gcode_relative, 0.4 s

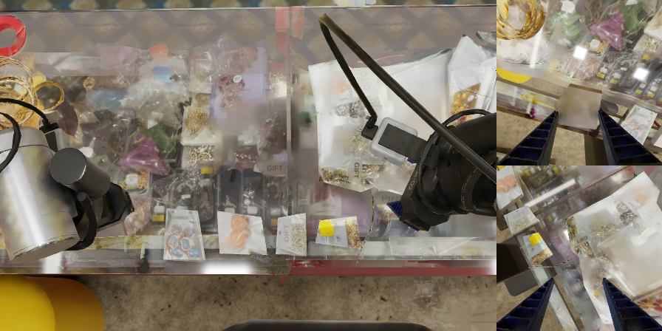R 326 -171 86, 15 34 -93, 89 -45 -2, 67. L 279 245 42, 9 3 -100, 37 -93 0, 53. Camera 154 4 893, 24 4 -97, 0 -100 -4

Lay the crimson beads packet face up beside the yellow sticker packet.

T1 G91 G1 X0.0 Y0.0 Z0.0 A0.0 B0.0 C0.0 S67.6
T2 G91 G1 X5.1 Y-22.4 Z31.1 A-9.1 B2.2 C1.5 S37.4
